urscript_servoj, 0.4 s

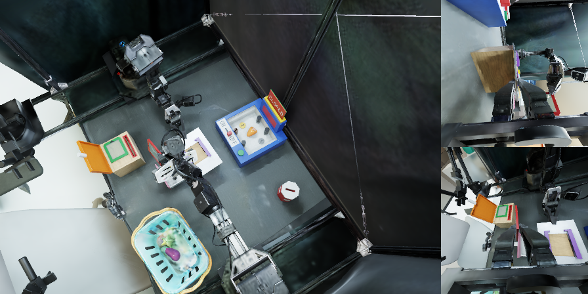R joints 0 -2 24 60 16 -46, -64 36 233, -26 82 -51, 95 11 -31, 5. L joints 13 30 68 8 -100 -89, 43 97 95, 7 -100 0, 0 0 100, 4. Camera -33 -301 1193, 15 26 -95, 86 -50 0
servoj([0.0033, -0.0292, 0.4175, 1.0406, 0.2855, -0.8020]) # right
rq_move(234) # right
servoj([0.2277, 0.5272, 1.1950, 0.1441, -1.7420, -1.5455]) # left
rq_move(238) # left

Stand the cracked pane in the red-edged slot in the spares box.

servoj([0.1860, 0.1055, 0.3115, 1.0077, -0.0386, -0.7835]) # right
rq_move(255) # right
rq_move(255) # left
